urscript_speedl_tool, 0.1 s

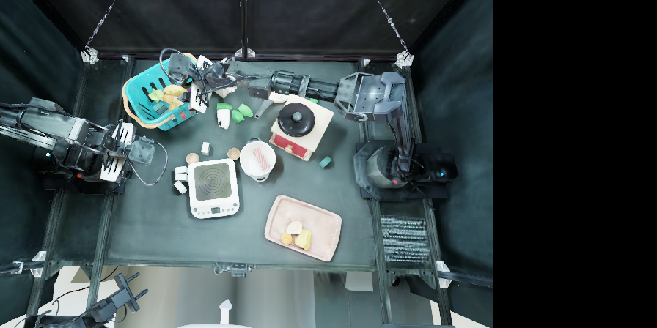R -199 697 414, -76 63 16, -14 9 -99, 27. L -305 725 209, 25 97 -5, 19 0 98, 63. Camera 876, -1 96 27, 100 1 0

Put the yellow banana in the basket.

speedl(in_tool([-0.041, -0.064, 0.119, 0.11, -0.16, 0.23]), a=5) # right
rq_move(255) # right
speedl(in_tool([0.000, 0.000, 0.000, 0.00, 0.00, 0.00]), a=5) # left
rq_move(0) # left
